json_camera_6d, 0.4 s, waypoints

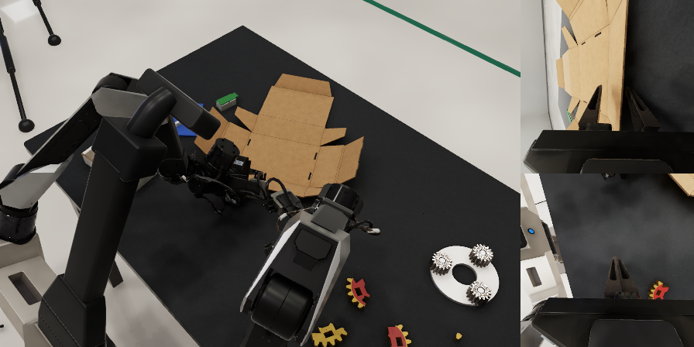R 38 151 974, -37 25 89, 85 -29 44, 0. L -6 21 1216, 65 4 76, -19 98 11, 38. Camera 964, 0 -65 -76
{"right": {"position": [0.038, 0.151, 0.974], "rotation": [-0.368, -0.924, 0.103, 0.852, -0.290, 0.437], "gripper": 0.000}, "left": {"position": [-0.006, 0.021, 1.216], "rotation": [0.734, 0.210, -0.645, -0.186, 0.977, 0.107], "gripper": 0.038}}

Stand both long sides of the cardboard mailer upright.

{"right": {"position": [0.037, 0.150, 0.974], "rotation": [-0.367, -0.924, 0.107, 0.851, -0.286, 0.441], "gripper": 0.000}, "left": {"position": [-0.007, 0.021, 1.219], "rotation": [0.735, 0.212, -0.645, -0.188, 0.976, 0.107], "gripper": 0.038}}
